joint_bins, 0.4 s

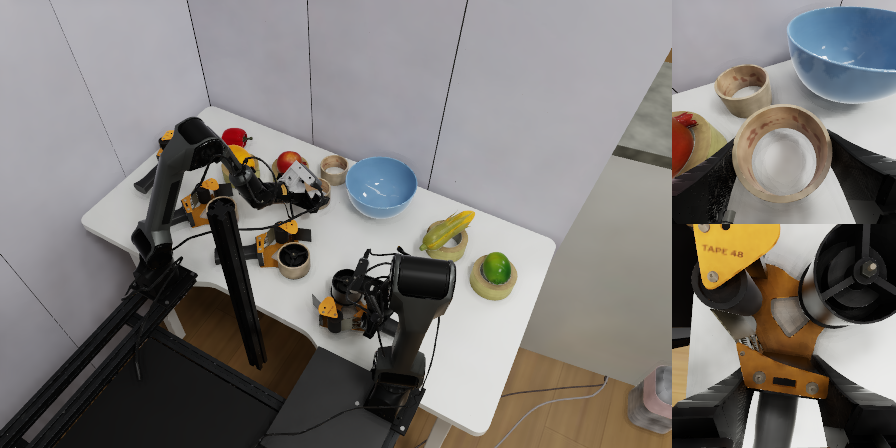R joints 21 86 -21 37 27 -108, 151 -181 41, 0 32 -95, 99 10 3, 55. L joints -24 119 -44 -3 -39 1, 425 125 57, 78 -32 -54, -38 -93 1, 83. Camera -435 -399 1144, 56 30 -77, 48 -88 1

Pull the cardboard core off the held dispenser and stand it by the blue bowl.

126 129 128 131 129 122 76 128 137 128 128 119 128 168
